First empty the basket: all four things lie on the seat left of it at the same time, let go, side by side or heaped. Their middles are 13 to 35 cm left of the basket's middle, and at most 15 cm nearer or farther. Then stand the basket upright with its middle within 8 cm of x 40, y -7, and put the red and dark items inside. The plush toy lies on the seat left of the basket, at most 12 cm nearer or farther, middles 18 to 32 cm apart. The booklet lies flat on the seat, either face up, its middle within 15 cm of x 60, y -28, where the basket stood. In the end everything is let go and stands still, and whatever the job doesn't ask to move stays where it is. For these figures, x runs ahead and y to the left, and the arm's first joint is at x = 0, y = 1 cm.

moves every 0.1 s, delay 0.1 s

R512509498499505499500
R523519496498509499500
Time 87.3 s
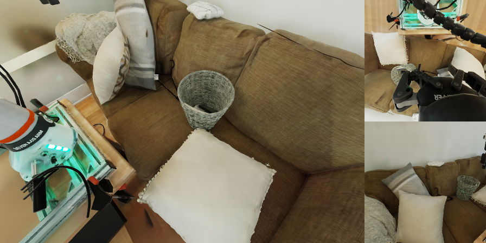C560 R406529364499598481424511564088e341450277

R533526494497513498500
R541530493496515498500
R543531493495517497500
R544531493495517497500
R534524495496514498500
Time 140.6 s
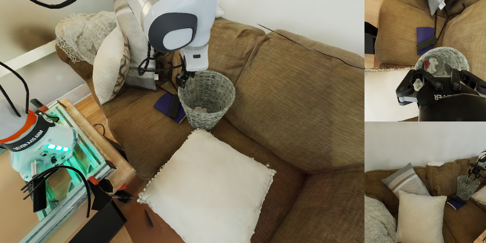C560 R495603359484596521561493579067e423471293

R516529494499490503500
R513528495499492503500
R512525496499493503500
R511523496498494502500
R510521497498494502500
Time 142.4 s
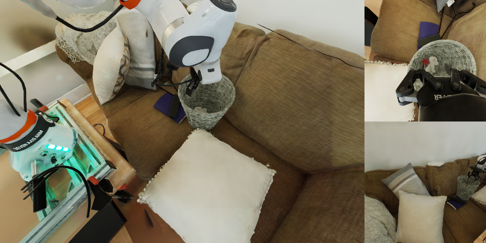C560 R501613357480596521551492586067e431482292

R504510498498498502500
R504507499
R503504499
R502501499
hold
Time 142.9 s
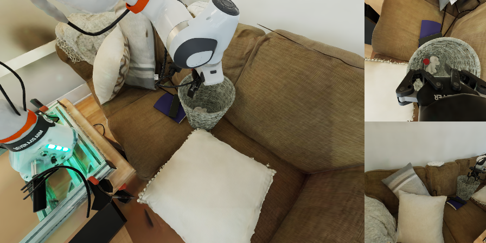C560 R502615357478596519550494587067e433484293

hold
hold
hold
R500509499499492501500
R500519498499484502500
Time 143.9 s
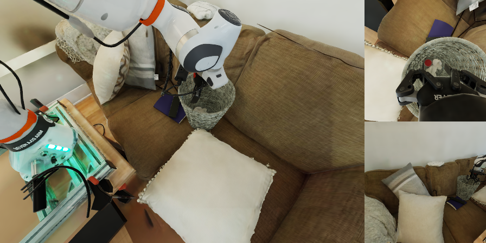C560 R501624355470595509522498597067e437492296

R505532501500474503500
R506532501500474503500
R506532501500474503500
R506532501500474503500
R506532501500475503500
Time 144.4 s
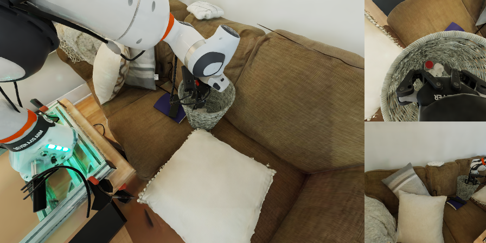C560 R500636354465594496488500599067e441504302

R506532501500475503500
R506531501500474503500
R506537502500480502500
R506544503500485502500
R506537503501491501500
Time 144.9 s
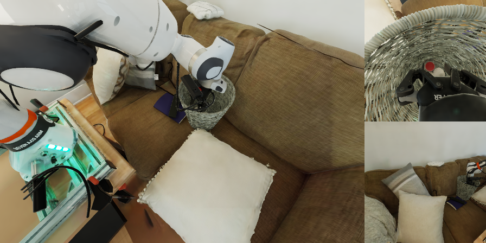C560 R501648353464592484459500591067e443516308

R506541503501495500500
R507543502
R507543503
R507546504
R507548506
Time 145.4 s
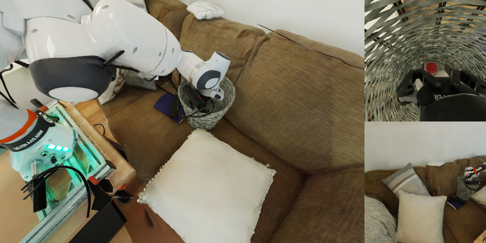C560 R500662352464591481453500588067e443529313

R508544506
R508541507
R508532507502501498500
R508525506503501499500
R507515506503501499460
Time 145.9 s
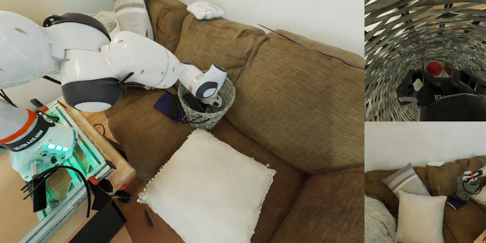C560 R500676352464591480452501588067e440542317

R506508505502502500460
R505504505502502500460
R504502505502502500460
R502502506503501500460
R501502505503501500460
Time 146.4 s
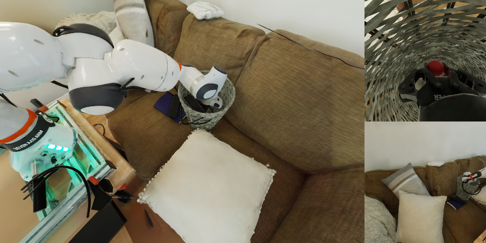C560 R502679352465591480452501588054e439547318

R500502505503501500490
R500502505503502500490
R500502505503502500490
R500502505503502500490e499500503
R500483505503502500490e506477499
R501465505
R502446506502502499490
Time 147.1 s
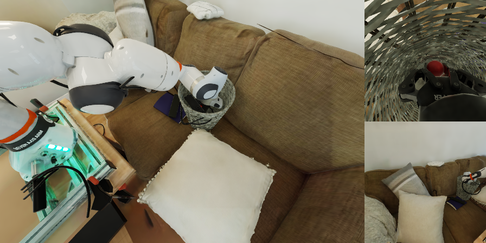C560 R502678352465591480453500588054e439545319

R501432505502503499490
R499422503502507497490
R496417500502511496490
R493415500502514495490
R491414500503515495490
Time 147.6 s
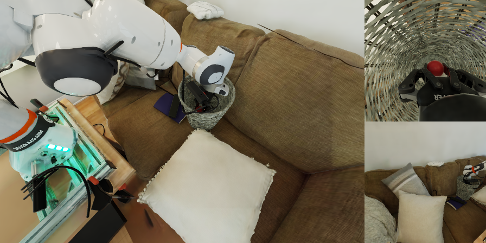C560 R508655355468593481455502589054e442526317

R489415502503515495490
R489416502503515494490e481414482
R485417506503516493490e475416485
R481418508502516493490
R470423513502517492490
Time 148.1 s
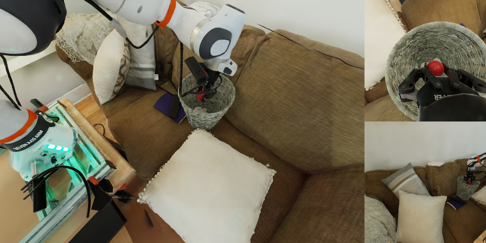C560 R510625358472595488469503595054e438500312

R460428517502517492490
R449435522502517492490
R443440524502517492490
R453459514502513494490
R466476503501509496490
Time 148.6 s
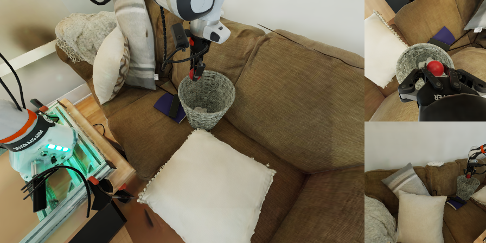C560 R500600368479598493484504599054e427478311

R479491495501507497490
R488499494502506498490
R492501495502505499490
R493500496502505499490
R494499498502505499490
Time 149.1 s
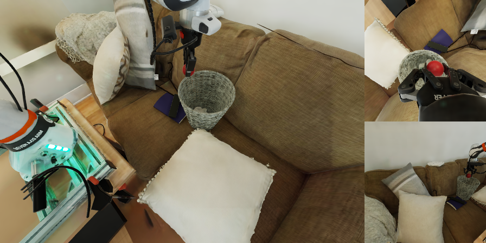C560 R495596368481598493487505599054e422472311

R494499499502505499490
R494498499502504499490
R494498499502504499490
R494498499502504499490
R494498499502504499490
R494498499502504499490
R495498499502504499490
R495498499502503499490
R496498499
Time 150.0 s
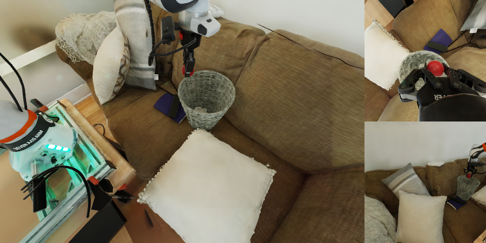C560 R494596368481598494490504599054e421471310

R497498500
R498498501
R499499502
R499499502
R499499502
R499499502
R499499502
R499499502
hold
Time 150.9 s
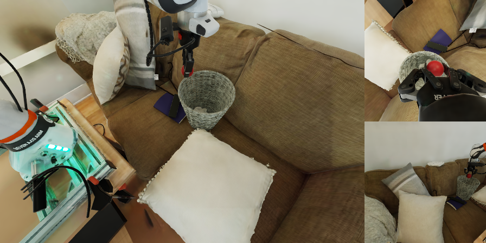C560 R493595367482598495491503600054e421470310

hold
hold
hold
hold
R488501509500503499490
R476502517500506497490
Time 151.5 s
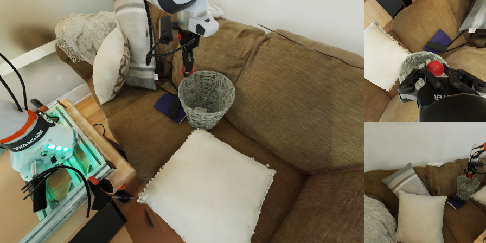C560 R493595368482598496492503600054e420469310

R466502523500508496490
R460501526499509495490
R458500526499509495490
R457500526499509495490
R467499518499507496490
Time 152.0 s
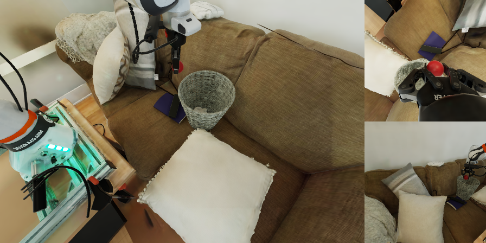C560 R481597377486599499503502600054e416466312

R468501518499508495490
R468502519499509495490
R465504523499510495490
R471503519499508495490
R474511517499507495490
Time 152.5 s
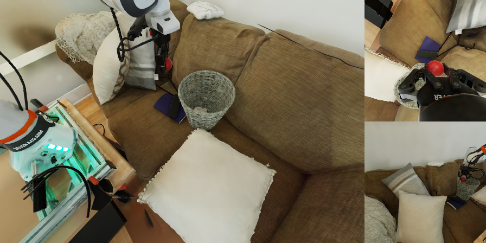C560 R467598386490600501515501599054e410462315

R477519515498507495490
R477528515498507494490
R484525512498505495490
R491533510499503496490
R498541507499502497490
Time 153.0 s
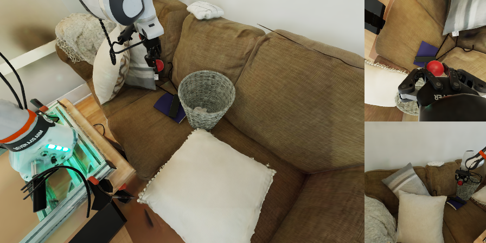C560 R457604392495600501524500597054e408462320

R502550505
R503545505
R504548506499500499490e519529527
R507549507e518532529
R508553508498500498490
